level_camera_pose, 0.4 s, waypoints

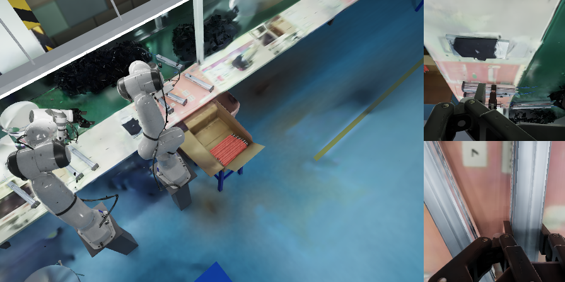R -355 1648 1183, -1 100 0, -75 0 -66, 31. L -722 1469 910, 50 74 44, -66 0 75, 89. Camera 1675, 1 89 46, 100 -1 0
R411912546499600500425500434031 L319867478550574544434500575089

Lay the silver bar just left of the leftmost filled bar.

R411914546499600500425500434000 L320867478
